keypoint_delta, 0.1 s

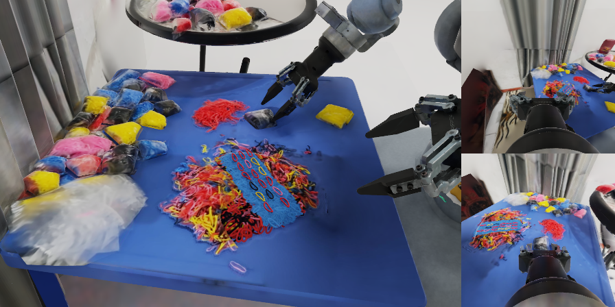R 91 533 790, -68 71 -20, -28 0 96, 66. L 148 311 359, -77 59 23, 32 4 95, 103. Camera 558, 1 64 77, 100 -1 0

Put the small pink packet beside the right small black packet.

R478478495479495523500493513
